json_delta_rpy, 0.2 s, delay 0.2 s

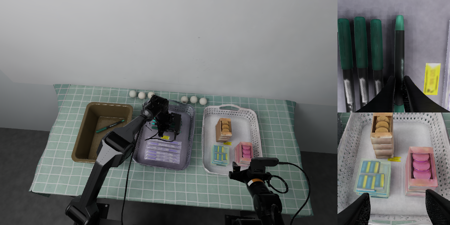R 215 -283 166, 70 5 -71, 6 -100 -1, 61. L 411 31 21, -2 -17 -98, -100 9 0, 9. Camera -30 0 980, 49 2 -87, 8 -100 2

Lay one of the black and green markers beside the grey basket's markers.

{"right": {"grip": 0.62}, "left": {"position": {"x": 0.0, "y": -0.3, "z": -1.4}, "rotation": {"roll": 0.1, "pitch": 0.1, "yaw": -0.1}, "grip": 0.21}}
